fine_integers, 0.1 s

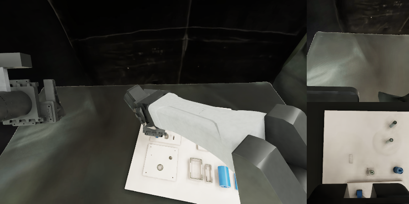R 339 -52 32, 41 -16 -90, -25 -97 6, 7. L 334 249 215, 73 1 -69, -1 -100 -2, 74. Camera 86 -31 546, 63 -3 -78, -7 -100 -2
33874,-5164,3150,29324,-3504,6628,662,33384,24897,21454,-28717,274,-12372,7386

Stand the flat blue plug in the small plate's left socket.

33815,-5021,3155,29692,-3518,6600,0,33384,24897,21455,-28724,280,-12355,7386
